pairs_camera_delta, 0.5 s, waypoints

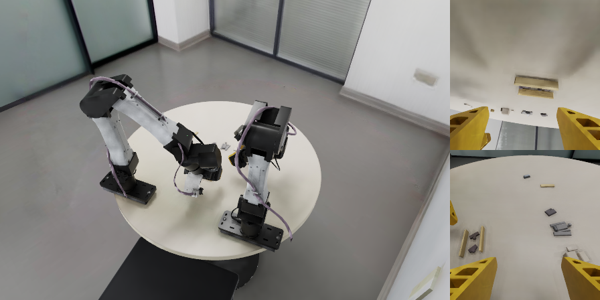R 41 8 1140, -74 3 67, 53 -59 61, 63. L -66 82 1100, 27 31 91, -93 -16 33, 68. Camera 877, 0 -71 -70

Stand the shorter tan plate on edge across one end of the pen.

R: position x=-9 y=-20 z=+2 rotation rx=+3.1 ry=+1.1 rz=-0.8 grip=-4 | L: position x=-16 y=-20 z=-12 rotation rx=-4.0 ry=-11.0 rz=-16.6 grip=+1
